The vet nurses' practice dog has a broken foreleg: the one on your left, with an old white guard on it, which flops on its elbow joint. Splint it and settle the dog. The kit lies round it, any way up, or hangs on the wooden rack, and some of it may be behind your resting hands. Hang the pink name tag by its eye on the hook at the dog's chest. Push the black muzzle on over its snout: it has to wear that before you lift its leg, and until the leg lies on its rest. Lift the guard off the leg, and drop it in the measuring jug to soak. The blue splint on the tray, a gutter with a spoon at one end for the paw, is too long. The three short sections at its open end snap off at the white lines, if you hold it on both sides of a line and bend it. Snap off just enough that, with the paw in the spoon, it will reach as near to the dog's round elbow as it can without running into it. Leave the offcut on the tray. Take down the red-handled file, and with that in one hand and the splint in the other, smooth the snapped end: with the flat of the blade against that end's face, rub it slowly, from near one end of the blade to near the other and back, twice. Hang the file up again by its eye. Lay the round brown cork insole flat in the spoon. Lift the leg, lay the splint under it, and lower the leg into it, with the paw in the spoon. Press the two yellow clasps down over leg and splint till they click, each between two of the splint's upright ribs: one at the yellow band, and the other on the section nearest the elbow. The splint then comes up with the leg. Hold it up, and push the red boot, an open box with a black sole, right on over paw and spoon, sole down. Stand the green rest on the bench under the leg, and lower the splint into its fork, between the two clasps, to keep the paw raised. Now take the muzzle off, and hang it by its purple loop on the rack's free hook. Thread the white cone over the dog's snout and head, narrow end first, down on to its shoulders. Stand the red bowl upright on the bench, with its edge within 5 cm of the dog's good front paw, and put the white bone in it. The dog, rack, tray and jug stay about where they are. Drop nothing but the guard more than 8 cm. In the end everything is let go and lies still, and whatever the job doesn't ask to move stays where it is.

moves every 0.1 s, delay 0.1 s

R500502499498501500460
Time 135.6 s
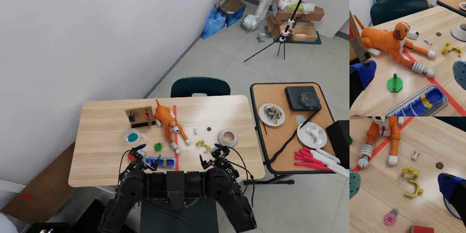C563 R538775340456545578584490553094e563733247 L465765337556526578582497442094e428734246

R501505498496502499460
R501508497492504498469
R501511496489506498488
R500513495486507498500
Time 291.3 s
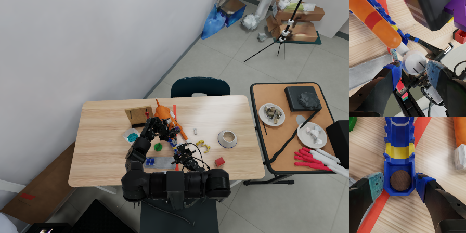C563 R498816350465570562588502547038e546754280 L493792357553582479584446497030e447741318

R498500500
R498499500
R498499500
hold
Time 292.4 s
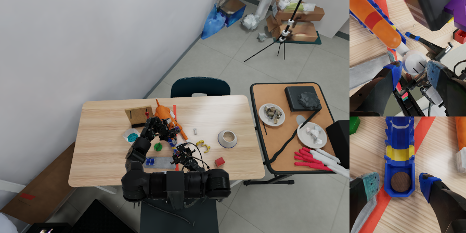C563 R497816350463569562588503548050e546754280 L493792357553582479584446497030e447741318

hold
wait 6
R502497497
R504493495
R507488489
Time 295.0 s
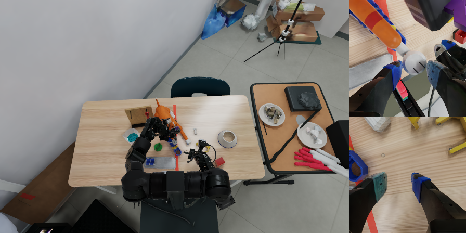C563 R524809343488589544593526473029e549753271 L493792357552583480584446497030e446741317

R519498504491518505500 L503507496509501505490
R519498505491517505500 L505511493513501507490e489508487
R519500504491517505500e486505511 L505515492516501509490e488509485
R519499504491517504500e483505512 L505517491518501510490
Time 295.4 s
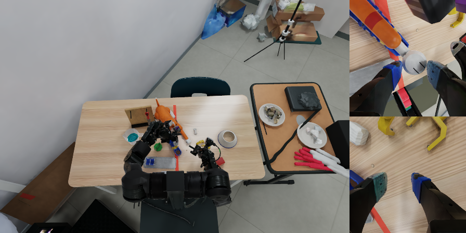C563 R532808345491594534582526449029e545754274 L496796354545589493588454490030e444744312

R517499503490518505500 L505518491518502510490
R518499504491518505500 L504518492518501510490
R520499505491517504500 L503519493517501510490
R518500503491515504500e485502518 L502517494516501509490
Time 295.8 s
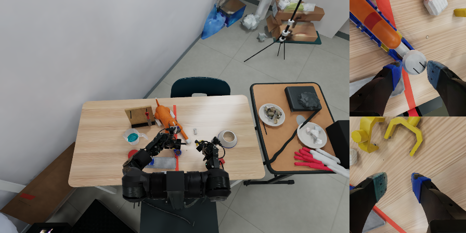C563 R538808345492597524568523430029e542755279 L498803351534593511593468481030e443748306

R513499504493514504500 L501515495514501509490
R507500502495510504500 L500512497511501507490
R505500502497506502500 L500510498508501506490e509509485
R502500501498503501500 L499509498507500505490e510509484
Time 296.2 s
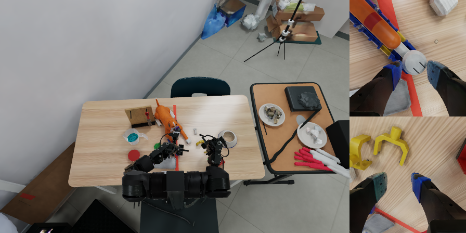C563 R543808346492598517555519419029e538756284 L499808349525593528595482476030e444751301

L499508499506500504490
L500504500503500502490
Re492500502 L499505500503500503490
Re490500502 L499507500505500504490
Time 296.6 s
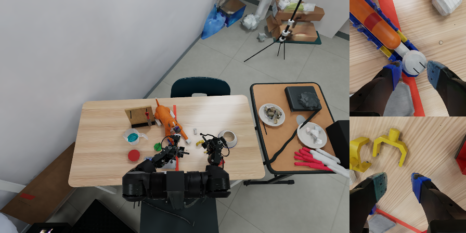C563 R543808346492598516553518417029e537756285 L499811349521591535596488475030e446753297

L499505500504500503490e509505488
L499504500503500503490e509505488
L498505500503499503490
L499504500503500502514
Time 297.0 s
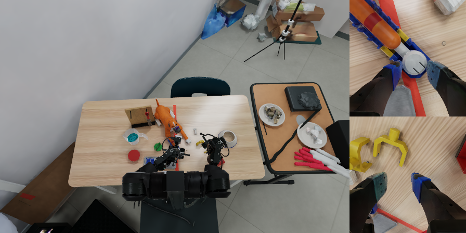C563 R543808346491598516553518417029e535756286 L499813349517590540596493474030e449755294

L499503500502500502510
L499501500500500501509
L499503496e504502495
L499503495e504502495
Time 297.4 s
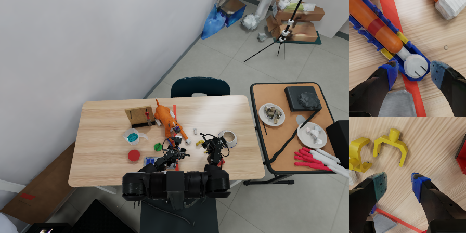C563 R543808346491598516553518417029e535756286 L498812351516588545596496474039e450755293

L500503494
L501503495
L500501497
L500501498
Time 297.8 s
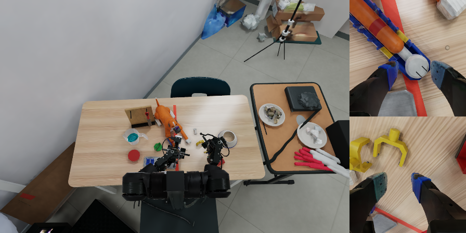C563 R543808346491598516553518417029e535756286 L498813350516589543597495474039e450755293

hold
hold
hold
hold
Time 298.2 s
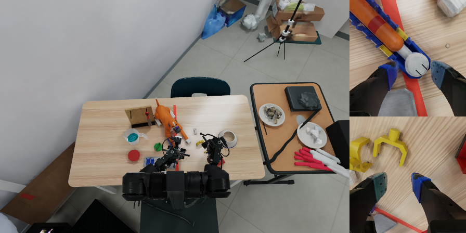C563 R543808346491598516553518417029e535756286 L498813350516589543597495474039e450755292

hold
R501503500 L500497499
R501506500 L500495499
R501511501500501500500 L499490497
R501514503 L498485495
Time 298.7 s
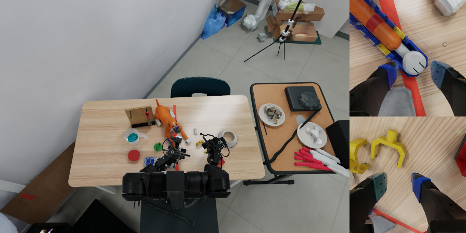C563 R544810346492598515553518417029e534756287 L499812349516589542597495474039e450756291

R501518503499501501491 L496480494501502500500e494501489
R501519503499501501491 L497477493501506499500e493501488
R500516502500501501495 L496477496500509497495
R499512501 L495477502501513497495
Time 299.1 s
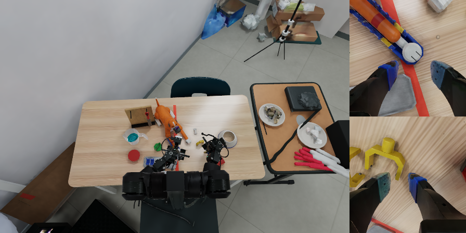C563 R544817347491598515552518416021e533755289 L498804346520589541594494467038e446755290

R499508501 L494479505501516498500
R500505501 L494479510501518498500
R500502501500500500479 L494479510501519497500
R501500501500500499479 L493479511501519497500
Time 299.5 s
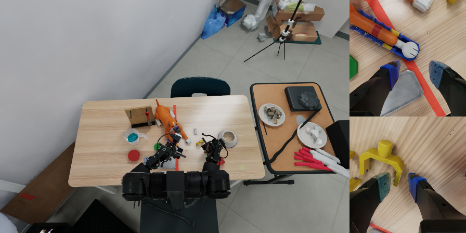C563 R543819347490598515552518416015e533755290 L497797347532589534584490447035e440753292

R501500501500500499491 L493480510501519498500
R501500500500501500494 L493480510502518498500
R501500500500501500495 L495488507501510499500
R501500500500500499495 L495489506501509499500
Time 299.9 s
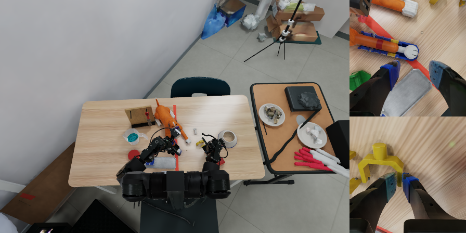C563 R543819348490598515552518416006e533755290 L495790349543587525568487428035e435750297

L496489504500511498500
L493488508501511499500
L494494506500506500500
L496495505500504500500
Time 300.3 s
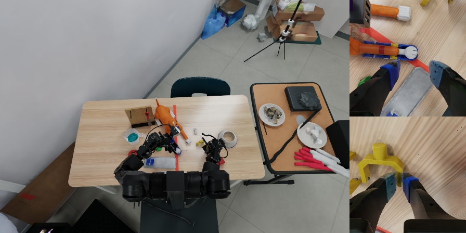C563 R543819348490598515552518416006e533755290 L495786350548586518556485419035e433747301

L496494503500506500500
L496492505501507499500
L495493505500505499500
L495495504500504500500
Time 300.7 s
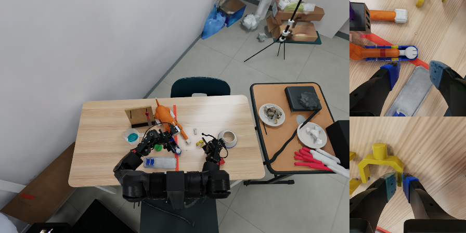C563 R543819348490598515552518416006e533755290 L494784351551585514548485414035e433746303

L496495504500505500500
L497497503
L497499503
L497500502
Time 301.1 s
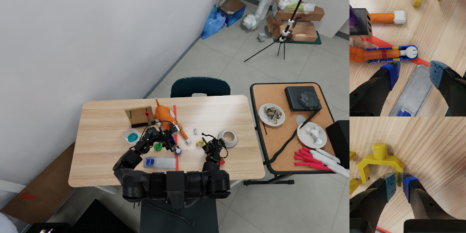C563 R543819348490598515551518416006e533755290 L494782352552585511543484411035e432745304

L497500502
L497499502
L498500501
hold
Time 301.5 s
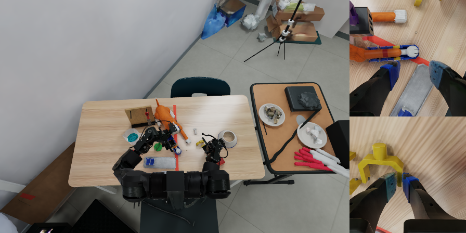C563 R543819348490598515551518416006e533755290 L493782352552585511544484411035e432745304

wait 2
R500497500
R500494500
R498489498502499500495
R496487496504497499495
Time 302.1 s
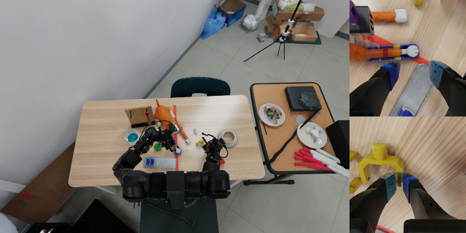C563 R544817348491598516551519416006e532755288 L493782352552585511544484412035e432744304

R491487492508494498495
R487488490511492497495
R484491488514490496495
R483492490516489495495
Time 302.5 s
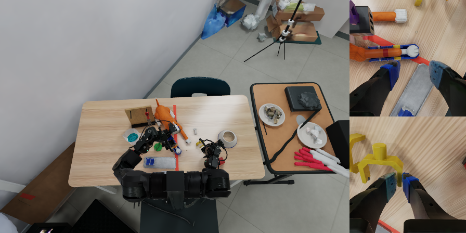C563 R540813345493596529560527424006e530756278 L493782352552585511544484411035e432744305

R481493491517488496495
R481494492517488496495e506493463
R482494494516488496495e513492466
R483494494515487494495
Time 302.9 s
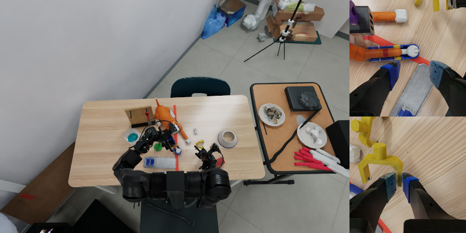C563 R533810342493587549572539442006e528753265 L493782352552585511544484411035e432744305

R482493498516488495495
R481494499516488496495e513492481
R480495499516488496495e519493485
R481496499515487495495
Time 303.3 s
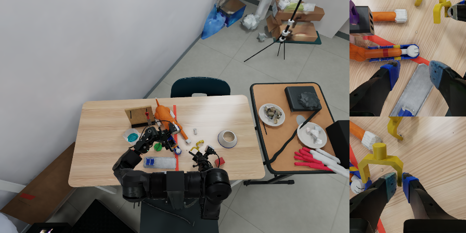C563 R527806343491572568582544465006e532751257 L493782352552585511544484411035e432744305

R480497499515488496495
R481496500515488495495
R481497500515488495495e519499500
R480497501515488496495e522500504
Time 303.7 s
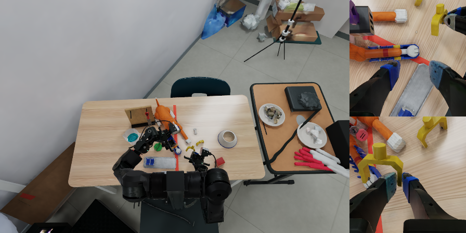C563 R520804344484556581589544488006e536750255 L493782352552585511544484411035e432744305

R481498503514487495495
R480495508515487495495
R481494510516488495495
R482496511516488496495
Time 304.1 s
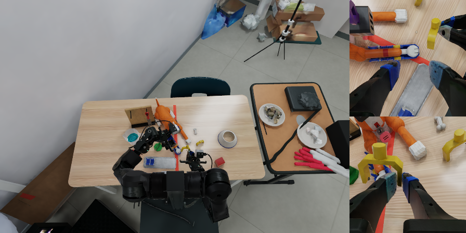C563 R513802346475542587592538508006e541750258 L493782352552585511544484411035e432744305

R482497512515489496495
R485497512513490496495
R488498510509492497495e507505519
R491498509507494498495e507504517
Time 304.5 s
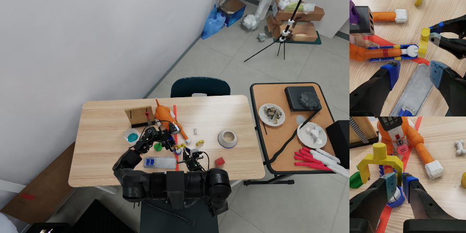C563 R506800351463524590591529529006e541753264 L493782352552585511544484411035e432744305

R493499507506495498495
R494499506505496498495
R494499506505496498495
R495499505504496499495
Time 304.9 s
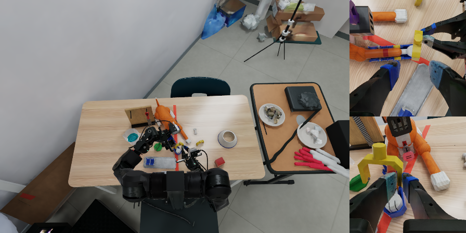C563 R504799354460518590590524536006e542754269 L493782352552585511544484411035e432744305

R495499505504496499495
R494499505504496499495
R496499504502498500495
R497499502
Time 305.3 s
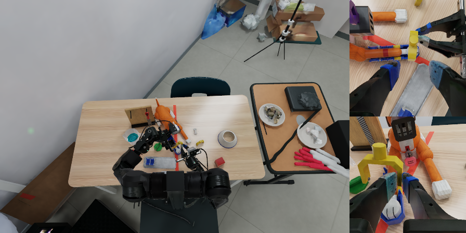C563 R503799356457515589590521540006e542755272 L493782352552585511544484411035e432744305

R498500500
R498500500
hold
R498499500
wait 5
L502501501
L504503502500501501500
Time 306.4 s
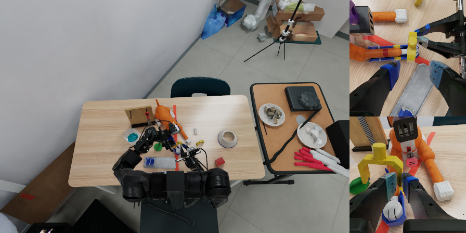C563 R503799356457514589589521540006e542755272 L493782352552585511544484412035e432744305

L508508503499503501500
L513511503499505501500
L509508502499503501500
L508507502499502501492
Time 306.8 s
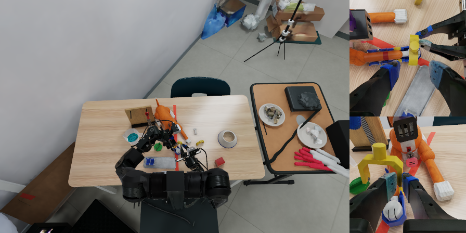C563 R503799356457514589589521540006e542755272 L495785353551586508541484410035e435745307

L508507502499502501492e504496508
L509508501499503500495e504496508
L507507501
L506507500
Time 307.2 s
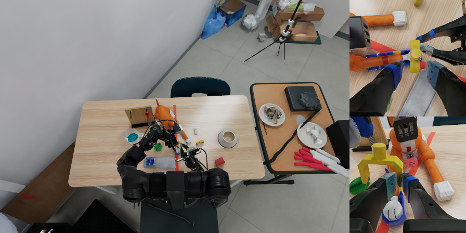C563 R503799356457514589589521540006e542755272 L497788354550587505539483409028e437744309

L507506499
L506506499
L506505499
L505504499
